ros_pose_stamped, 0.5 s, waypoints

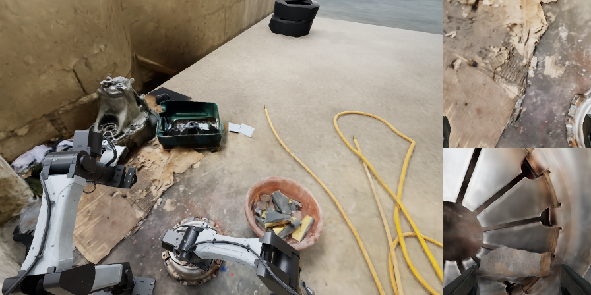R 114 55 53, 13 -5 -99, -31 -95 0, 61. L 270 351 304, 45 -1 -89, -2 -100 -1, 98. Camera -83 -19 882, 68 4 -73, 10 -99 3
right_pose: {position: {x: 0.1138, y: 0.0547, z: 0.0529}, orientation: {x: 0.985, y: -0.156, z: 0.068, w: 0.013}}
right_gripper: {position: 0.0608}
left_pose: {position: {x: 0.2704, y: 0.3510, z: 0.3042}, orientation: {x: -0.973, y: 0.012, z: -0.232, w: 0.000}}
left_gripper: {position: 0.0982}

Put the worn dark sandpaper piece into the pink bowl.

right_pose: {position: {x: 0.1158, y: 0.0581, z: 0.0483}, orientation: {x: 0.984, y: -0.166, z: 0.067, w: 0.005}}
right_gripper: {position: 0.0514}
left_pose: {position: {x: 0.2703, y: 0.3509, z: 0.3043}, orientation: {x: -0.973, y: 0.012, z: -0.232, w: 0.000}}
